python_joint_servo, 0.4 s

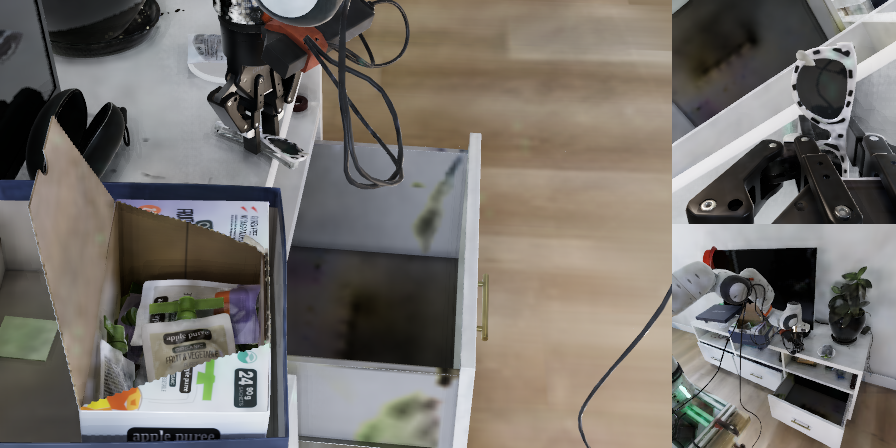R joints -23 66 4 -79 -10 147 20, 656 -228 13, 0 -1 -100, 54 84 -1, 27. Camera 432 829 747, 10 -77 -63, -99 -13 0
arm.servo_j([-0.393, 1.151, 0.071, -1.382, -0.170, 2.567, 0.356])
arm.gripper.move(0.027)

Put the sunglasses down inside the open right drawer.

arm.servo_j([-0.401, 1.054, 0.072, -1.482, -0.169, 2.572, 0.356])
arm.gripper.move(0.000)
